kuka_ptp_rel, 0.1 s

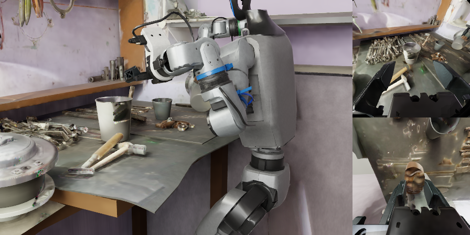R joints -103 -82 92 2 32 23 76, 286 -220 127, 5 16 -99, 100 -5 5, 32. L joints 15 44 91 -45 -38 82 -77, 166 269 191, 88 -39 -27, -39 -92 7, 82. Camera -367 951 272, 53 -82 -21, -84 -54 -1

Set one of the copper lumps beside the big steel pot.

R: PTP_REL {A1 2.98, A2 1.89, A3 0.49, A4 0.91, A5 0.72, A6 -1.88, A7 -3.06}
R: GRIP(0.0)
